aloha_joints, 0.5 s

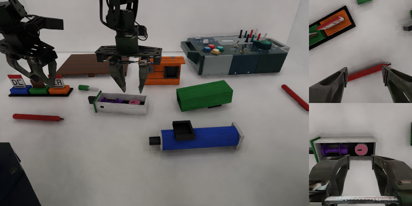R joints 52 37 -6 -2 59 61, 297 90 71, 0 0 -100, -14 -99 0, 39. L joints 7 4 47 -7 31 38, 298 318 96, 14 -3 -99, -43 -90 -3, 49. Camera -111 29 324, 80 1 -60, 0 -100 -1
[0.123, 0.074, 0.812, -0.119, 0.549, 0.661, 0.72, 0.907, 0.647, -0.097, -0.029, 1.030, 1.068, 0.57]

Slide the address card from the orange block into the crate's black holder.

[0.008, 0.035, 0.921, 0.770, 0.228, -0.395, 0.73, 0.908, 0.628, -0.099, -0.026, 1.035, 1.066, 0.56]
